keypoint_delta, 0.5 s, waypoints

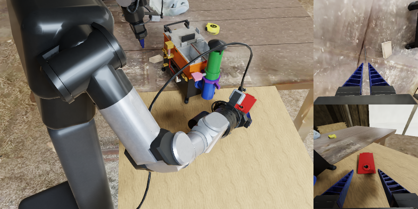R 314 864 800, 53 36 77, 80 7 -59, 76. L -66 849 1188, 23 97 7, 33 -1 -94, 17. Camera 895, 0 73 69, 100 0 0

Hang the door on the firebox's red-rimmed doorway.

R526517533497500503504500498 L505529501497501505499501496
